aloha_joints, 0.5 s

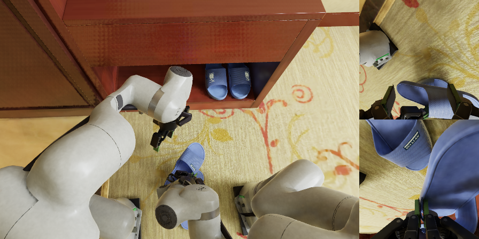R joints 30 -30 62 -161 -1 128 -55, 113 -30 148, 42 -32 -85, 63 78 2, 7. L joints -23 -15 -18 -140 -6 101 -85, 241 82 235, -34 26 -91, 67 -61 -42, 87. Camera -31 43 1086, 40 -4 -92, -11 -99 0
[-0.405, -0.254, -0.309, -2.451, -0.099, 1.770, -1.478, 0.99, 0.516, -0.532, 1.080, -2.818, -0.017, 2.231, -0.966, 0.08]

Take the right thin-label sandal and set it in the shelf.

[-0.458, -0.015, -0.388, -2.226, -0.101, 1.670, -1.666, 1.00, 0.510, -0.547, 1.076, -2.807, -0.020, 2.201, -0.970, 0.00]
